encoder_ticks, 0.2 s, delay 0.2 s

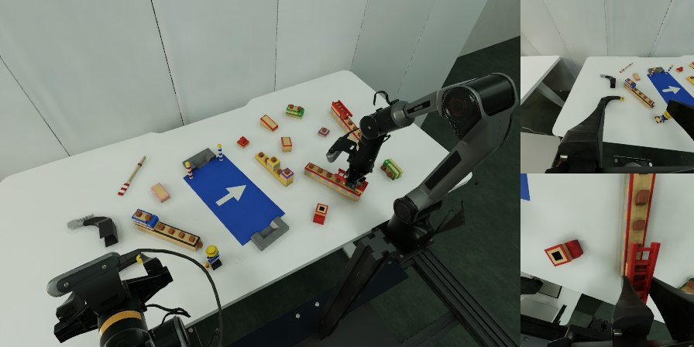R joints -1 84 -28 -2 37 -25, 186 -314 67, -1 0 -100, 43 -90 0, 31. L joints 0 0 -28 6 63 -3, 112 329 288, 86 9 -51, 8 -100 -4, 100. Camera -179 207 804, 55 -30 -78, -48 -88 0
2040,3002,1732,2024,2466,1759,31,2043,2045,1724,2121,2765,2009,100

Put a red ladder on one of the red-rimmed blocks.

2034,3026,1735,2030,2442,1748,0,2043,2045,1724,2121,2765,2009,100
